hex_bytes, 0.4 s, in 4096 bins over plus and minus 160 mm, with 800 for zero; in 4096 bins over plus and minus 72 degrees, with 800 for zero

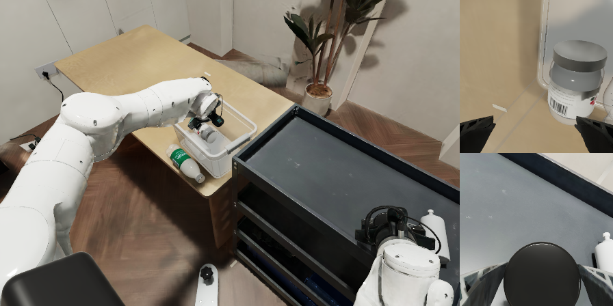R 374 636 298, 36 63 69, 93 -26 -25, 58. L -93 703 764, 0 82 57, -64 44 -63, 67. Camera 816, -1 77 64, 100 1 0

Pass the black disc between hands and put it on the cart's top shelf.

536AC095282E5DB9E569E7FF7FC8018008008001DA
